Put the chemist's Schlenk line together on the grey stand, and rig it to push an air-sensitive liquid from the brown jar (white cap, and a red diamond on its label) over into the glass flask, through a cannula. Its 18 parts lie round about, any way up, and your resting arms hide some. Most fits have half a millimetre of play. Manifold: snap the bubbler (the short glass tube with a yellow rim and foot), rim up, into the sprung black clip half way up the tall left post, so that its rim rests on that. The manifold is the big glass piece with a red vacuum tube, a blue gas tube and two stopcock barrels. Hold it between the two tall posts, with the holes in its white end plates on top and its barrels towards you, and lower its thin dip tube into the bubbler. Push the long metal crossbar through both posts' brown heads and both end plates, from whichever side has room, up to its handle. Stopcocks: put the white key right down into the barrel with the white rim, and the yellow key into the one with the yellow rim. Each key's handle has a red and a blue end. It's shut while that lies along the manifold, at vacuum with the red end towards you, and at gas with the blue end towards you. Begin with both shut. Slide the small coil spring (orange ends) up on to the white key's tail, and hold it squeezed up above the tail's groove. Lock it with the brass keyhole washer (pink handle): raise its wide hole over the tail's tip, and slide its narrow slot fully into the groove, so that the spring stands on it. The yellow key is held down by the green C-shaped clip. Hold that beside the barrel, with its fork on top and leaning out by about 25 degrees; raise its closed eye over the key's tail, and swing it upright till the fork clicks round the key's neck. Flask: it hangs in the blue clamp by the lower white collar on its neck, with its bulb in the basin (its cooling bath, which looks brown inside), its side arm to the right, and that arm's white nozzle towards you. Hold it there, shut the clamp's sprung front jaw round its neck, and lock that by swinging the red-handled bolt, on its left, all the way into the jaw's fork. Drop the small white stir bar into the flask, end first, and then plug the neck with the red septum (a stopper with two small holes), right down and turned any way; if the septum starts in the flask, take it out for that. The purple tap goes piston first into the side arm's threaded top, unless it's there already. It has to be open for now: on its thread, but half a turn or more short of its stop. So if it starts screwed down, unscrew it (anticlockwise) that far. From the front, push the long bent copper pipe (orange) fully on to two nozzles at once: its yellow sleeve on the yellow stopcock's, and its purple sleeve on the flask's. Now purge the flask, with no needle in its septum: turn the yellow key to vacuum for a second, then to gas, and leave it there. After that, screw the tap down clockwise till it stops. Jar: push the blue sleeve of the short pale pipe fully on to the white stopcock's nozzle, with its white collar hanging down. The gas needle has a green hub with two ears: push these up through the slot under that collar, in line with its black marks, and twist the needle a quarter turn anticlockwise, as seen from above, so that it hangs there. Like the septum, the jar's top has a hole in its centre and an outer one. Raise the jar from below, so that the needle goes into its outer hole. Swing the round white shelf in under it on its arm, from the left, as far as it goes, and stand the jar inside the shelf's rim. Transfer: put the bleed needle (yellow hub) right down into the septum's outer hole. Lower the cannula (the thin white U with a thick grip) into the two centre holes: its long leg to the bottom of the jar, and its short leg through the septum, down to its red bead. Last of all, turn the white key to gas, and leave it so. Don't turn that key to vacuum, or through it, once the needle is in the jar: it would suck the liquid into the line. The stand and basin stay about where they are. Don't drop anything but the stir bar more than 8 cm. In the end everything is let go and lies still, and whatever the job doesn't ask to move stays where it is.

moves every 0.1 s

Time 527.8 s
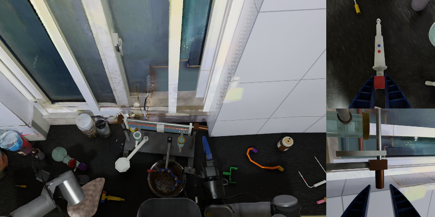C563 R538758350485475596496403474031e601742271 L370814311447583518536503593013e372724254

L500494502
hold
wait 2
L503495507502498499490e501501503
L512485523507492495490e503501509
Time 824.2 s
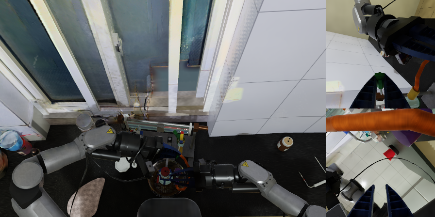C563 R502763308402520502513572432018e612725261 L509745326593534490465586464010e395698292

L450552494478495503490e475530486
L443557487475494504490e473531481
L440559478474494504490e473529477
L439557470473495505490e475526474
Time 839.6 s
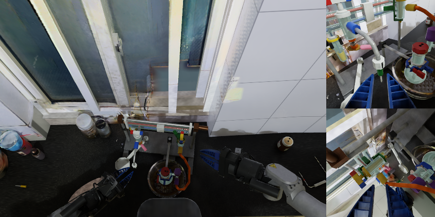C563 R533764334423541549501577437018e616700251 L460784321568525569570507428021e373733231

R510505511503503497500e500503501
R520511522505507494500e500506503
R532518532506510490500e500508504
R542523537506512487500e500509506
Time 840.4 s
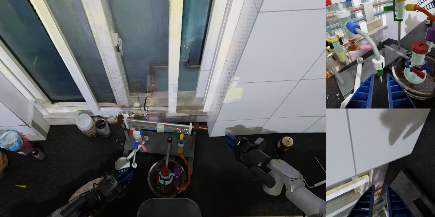C563 R569785360464557574519582447018e616706256 L460784321568525569570507428021e373733231

R573538523498511471500e497510516
R575539515495510470500e496510518
R573535507492508469500e495508519
R573529500489506469500e494506520
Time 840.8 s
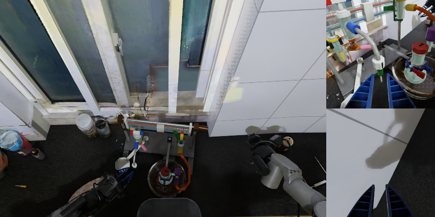C563 R601801365504570571546562437018e614709263 L460784321568525569570507428021e373733231

R568522495487505470500e493503520
R564514491486504471500e493502520
R557506489486502474500e493500519
R551499488486502477500e493498517
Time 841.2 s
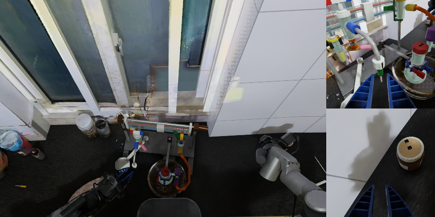C563 R628806361538574556562525425018e611710270 L460784321568525569570507428021e373733231

R544495488487502481500e493498515
R533492491489501485500e494498512
R524492493492501488500e496498509
R513495497496501493500e497499506
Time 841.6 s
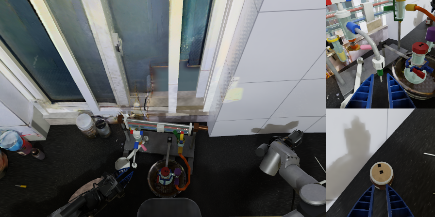C563 R642804357554571545563502422018e609709274 L460784321568525569570507428021e373733231

R504498500e498499503
hold
hold
hold
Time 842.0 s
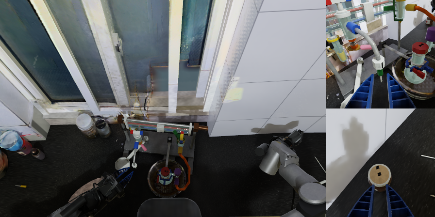C563 R642803357555570545563500422018e609709275 L460784321568525569570507428021e373733231

hold
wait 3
R500500500499500500540
R500500500499500500540
R500500501500500500533
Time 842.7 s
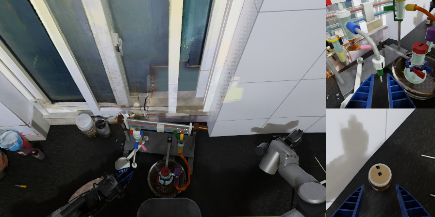C563 R642803357555571544563500422056e608709275 L460784321568525569570507428021e373733231

R500500500500500500514
R500500500500500501505
hold
hold
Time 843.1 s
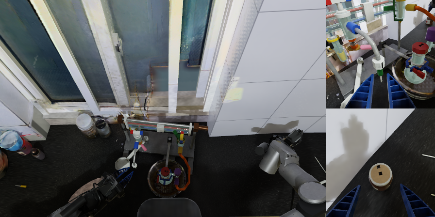C563 R642803357555571544563500422065e608709276 L460784321568525569570507428021e373733231

hold
R503503502e499502501
R508510506e496509506
R511519510e493517512
R514522510e490521514
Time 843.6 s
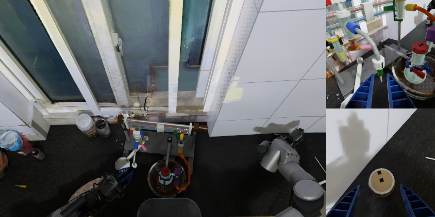C563 R645806360555571545563500422065e607712278 L460784321568525569570507428021e373733231

R514520509500501499500e490520513
R510514505e492514509
R503507501e497507504
R501502499
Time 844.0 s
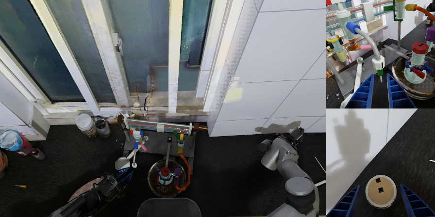C563 R649812363556570544562500422065e604718281 L460784321568525569570507428021e373733231

hold
hold
hold
R501503501
R503504502
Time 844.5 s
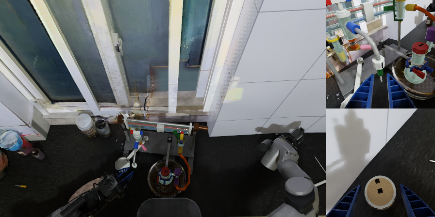C563 R649812363556570544562500422065e604718281 L460784321568525569570507428021e373733231

R502504503
R503504502
R501503501
R500502500
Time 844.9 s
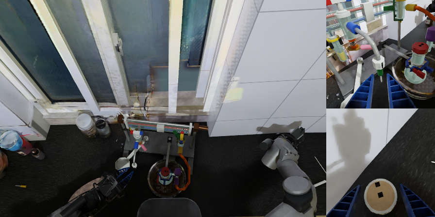C563 R650813364556570544562500422065e603719282 L460784321568525569570507428021e373733231

R499502500499499500460
R499501500499499500460
R499500500500500500460
R499500500500500500460
